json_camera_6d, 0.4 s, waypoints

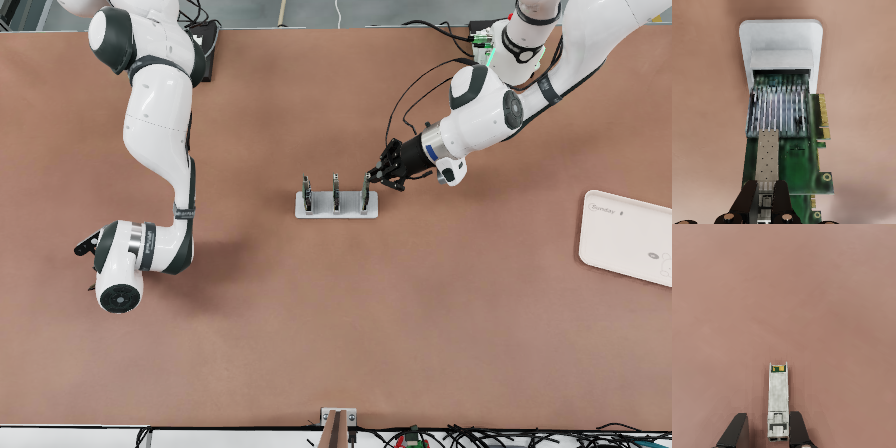R -582 54 1076, -46 -27 85, 75 -62 21, 28. L 91 -115 966, -64 26 73, 0 94 -34, 13. Camera 1042, -2 -33 -94
{"right": {"position": [-0.582, 0.054, 1.076], "rotation": [-0.470, -0.736, -0.488, 0.754, -0.622, 0.212], "gripper": 0.028}, "left": {"position": [0.091, -0.115, 0.966], "rotation": [0.772, 0.217, 0.598, -0.003, 0.941, -0.339], "gripper": 0.013}}

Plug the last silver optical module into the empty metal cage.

{"right": {"position": [-0.585, 0.049, 1.081], "rotation": [-0.464, -0.741, -0.485, 0.768, -0.610, 0.196], "gripper": 0.028}, "left": {"position": [0.089, -0.116, 0.966], "rotation": [0.759, 0.230, 0.609, -0.011, 0.940, -0.342], "gripper": 0.000}}
